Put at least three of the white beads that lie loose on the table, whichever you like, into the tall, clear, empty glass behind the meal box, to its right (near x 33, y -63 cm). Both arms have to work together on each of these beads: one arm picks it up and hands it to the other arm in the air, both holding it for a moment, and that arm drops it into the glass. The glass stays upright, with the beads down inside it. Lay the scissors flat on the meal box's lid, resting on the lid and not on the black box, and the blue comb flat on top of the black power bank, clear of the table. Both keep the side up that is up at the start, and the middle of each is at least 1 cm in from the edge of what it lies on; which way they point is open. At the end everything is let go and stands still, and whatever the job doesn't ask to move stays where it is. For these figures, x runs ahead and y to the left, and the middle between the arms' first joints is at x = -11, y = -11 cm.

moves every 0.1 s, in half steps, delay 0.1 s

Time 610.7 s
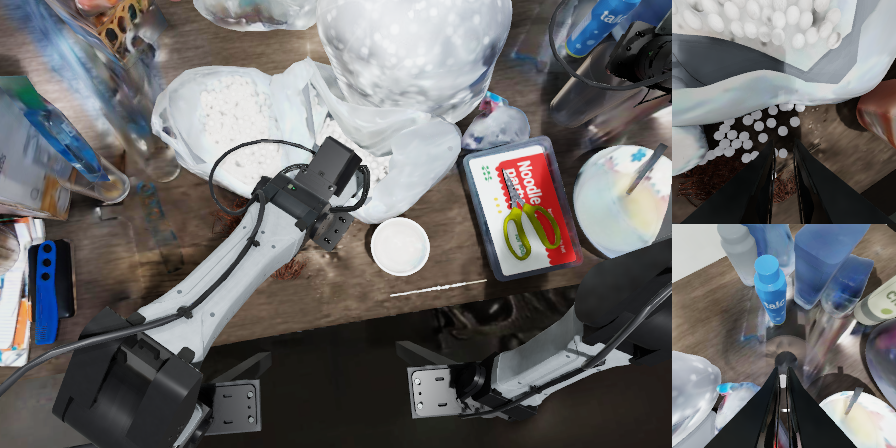C579 R612645344523579557593501462010 L498681289512598515580499440022

R504504503
R502504502
R502504502
R502504502
R503502505
R503500505
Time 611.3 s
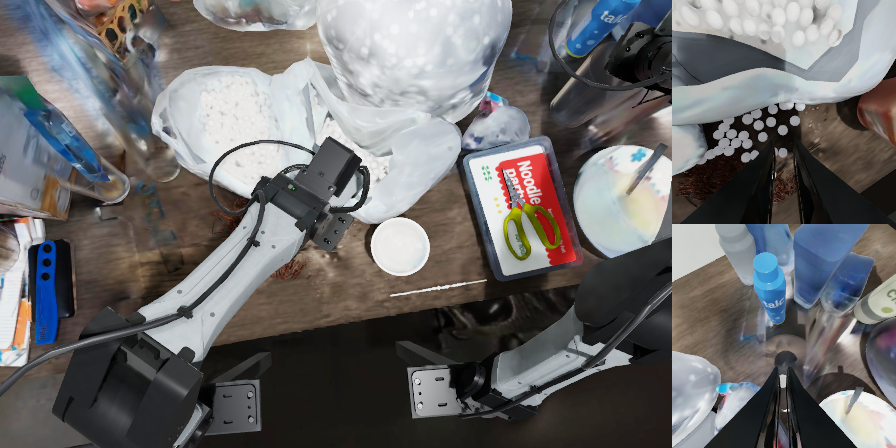C579 R612645344523580556592501462010 L497681288512598514580499440022

R503500505
R503500505
R503498505
R503498505
R508504501 L500504500
R512508500 L500508500
R514524501500506498500 L500518500
R516530501 L501526504
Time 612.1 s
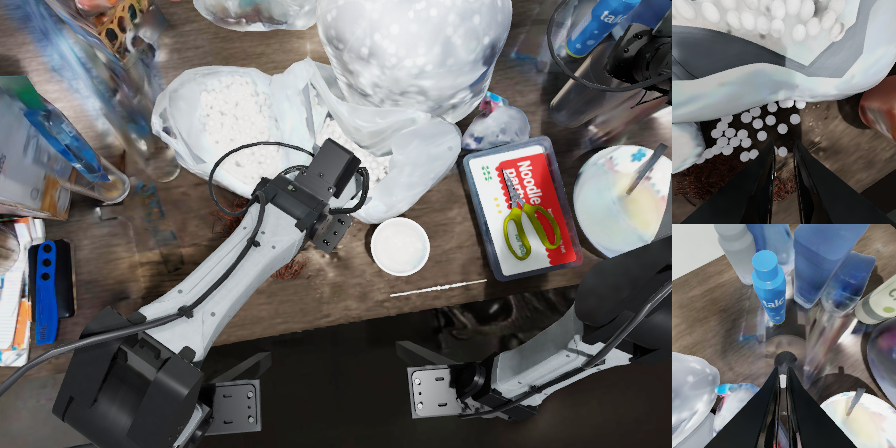C579 R612647344523579557592501462010 L497682288512598514580499440022

R514532499 L501528504
R513524498 L502520502
R513520498 L504514503
R512516500 L505514505
R512520500 L503516505502498500500
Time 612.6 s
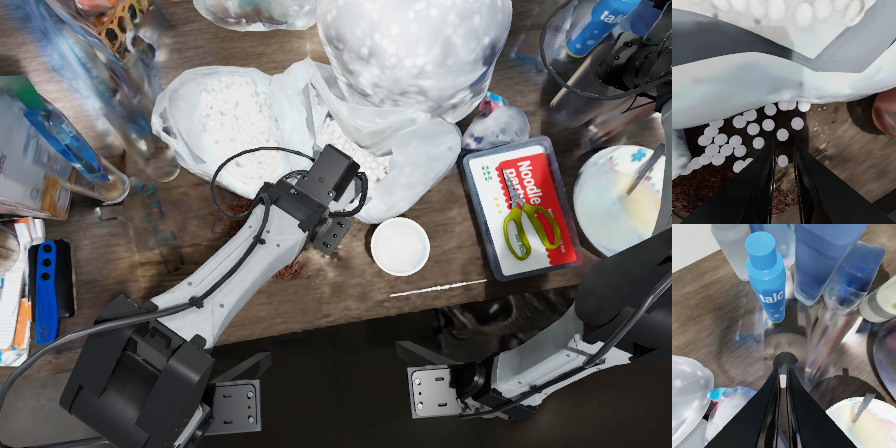C579 R612651345523579557592501462010 L497687288512598513580499440022

R512516500 L501514504
R511512498500506500517 L501508504
R511506498500504500517 L503504507
R506502501500504500508 L503502507
R501500504 L503500507
